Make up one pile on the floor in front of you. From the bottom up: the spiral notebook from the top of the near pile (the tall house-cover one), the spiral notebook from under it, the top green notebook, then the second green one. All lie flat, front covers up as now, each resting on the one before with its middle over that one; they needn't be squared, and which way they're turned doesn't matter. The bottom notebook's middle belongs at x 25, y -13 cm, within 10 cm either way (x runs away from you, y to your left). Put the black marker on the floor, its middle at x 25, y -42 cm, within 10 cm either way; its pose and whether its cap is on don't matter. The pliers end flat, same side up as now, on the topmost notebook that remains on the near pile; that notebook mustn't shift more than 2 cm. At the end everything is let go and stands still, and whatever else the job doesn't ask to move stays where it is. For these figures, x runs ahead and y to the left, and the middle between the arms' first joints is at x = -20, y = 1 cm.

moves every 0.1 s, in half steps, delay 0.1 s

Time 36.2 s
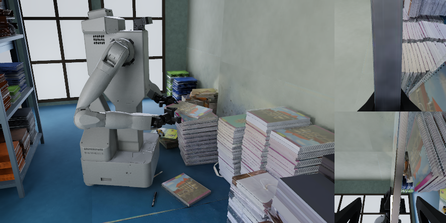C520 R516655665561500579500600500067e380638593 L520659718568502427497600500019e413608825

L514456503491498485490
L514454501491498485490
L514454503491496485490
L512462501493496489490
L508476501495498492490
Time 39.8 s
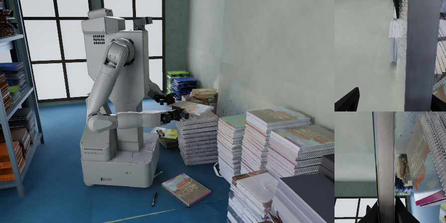C520 R530656682561504579499600496016e394647603 L521651718569491428506600493071e414607825

R498482504506498497490 L477536528507500505500
R498484504 L458538546509498507500
R502488502 L446546563509498511500
R506492495 L442550568507498513500
R508494481 L463552576500488520500
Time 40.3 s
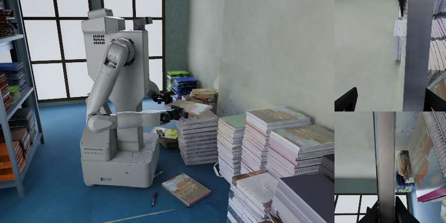C520 R528655684559502581500600497017e393647603 L515650726569487428509599490074e412601829

R506500473 L486556582493480527500e492458519
R499510450502506500490 L512558587483472534500e484482505
R492514434504506500490 L526560588477468536500
R487522407506508499490 L535556591473466537505
R487530389504510500490 L532556585471466537505
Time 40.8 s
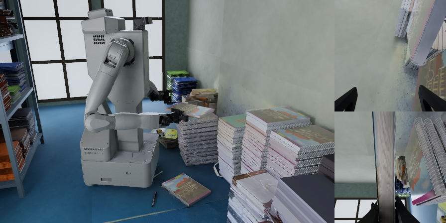C520 R529657671563503578500600496017e391644598 L520651746584485449498595469075e408594832

R484534379504510502490 L530556586472468539505
R483536381504510502490 L532554583469468537500
R483536387506508501490 L530556582469468537500e450528465
R483538389506508501490 L525558578469470537500e448534461
R487552405502508504490 L516564579465468537500
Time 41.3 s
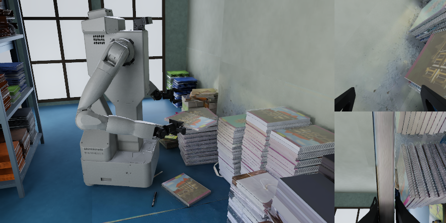C520 R526667641570503571500600497017e385638588 L532654769598495482493579439079e401599827

R490566417502508504490 L509570571465468535500
R493588444500504504490 L504572568465470535506
R496602460498504504490 L504570566465470533506
R502616480497502508490 L496578561465470533500
R505622493497504506490 L489582557463470534500e469544449
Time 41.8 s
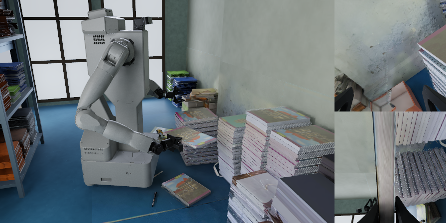C520 R523689625573508567494600494017e386637585 L537664788598517512501553415084e394606819

R510624501495504507490 L481590558461470534500e468548443
R512622503495504509490 L475594557461468532500
R513618505493504511490 L469602549461470532500
R515616507493506511490 L466602545461470530500
R515614511491506513490e555536553 L462600542460468526500e483556429
